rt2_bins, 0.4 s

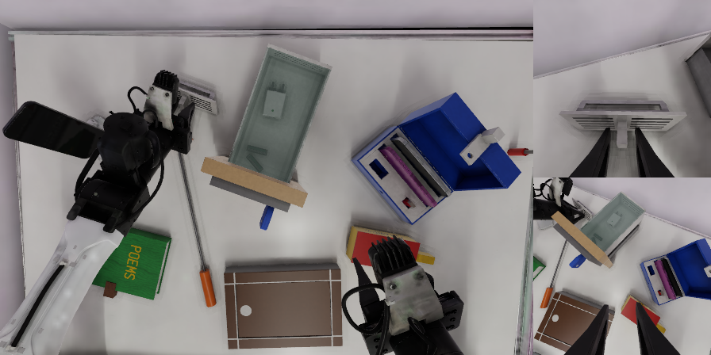R 398 -121 246, 51 21 -83, 39 -92 1, 36. L 634 190 30, 70 -25 -66, -34 -94 -1, 31. Camera 537 8 599, -8 2 -100, 0 -100 -2

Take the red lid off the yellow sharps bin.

0 112 106 102 101 157 187 157 120 132 141 128 128 128 171
